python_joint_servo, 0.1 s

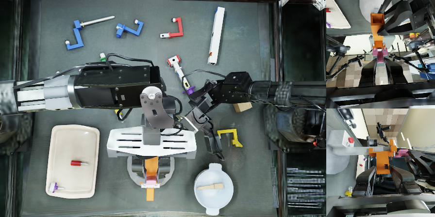R joints -15 16 38 117 73 120, -74 -6 174, -70 71 1, 0 -1 100, 36. L joints 6 23 -26 -46 94 -86, -116 -1 265, -71 -1 -70, -2 -100 3, 19. Camera -3 -2 699, 7 -5 -100, 0 -100 5
right.servo_j([-0.263, 0.284, 0.671, 2.037, 1.274, 2.096])
right.gripper.move(0.036)
left.servo_j([0.110, 0.401, -0.457, -0.801, 1.642, -1.504])
left.gripper.move(0.019)

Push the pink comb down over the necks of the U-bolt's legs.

right.servo_j([-0.242, 0.287, 0.672, 2.022, 1.276, 2.102])
right.gripper.move(0.000)
left.servo_j([0.113, 0.406, -0.467, -0.795, 1.650, -1.512])
left.gripper.move(0.000)
